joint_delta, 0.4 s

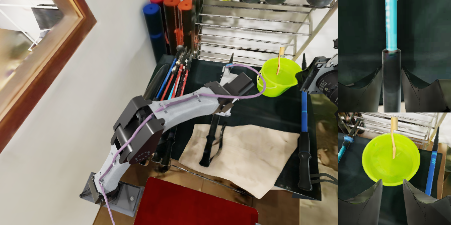R joints 4 94 66 7 -7 -3, 495 -252 196, 91 19 -36, 21 -98 0, 30. L joints -43 135 109 -38 -20 -33, 415 -25 21, 53 -3 -85, -9 -100 -1, 28. Camera 84 22 644, 39 22 -89, 26 -96 -13

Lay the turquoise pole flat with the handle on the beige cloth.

R500498498500497497501 L500498497508495496472
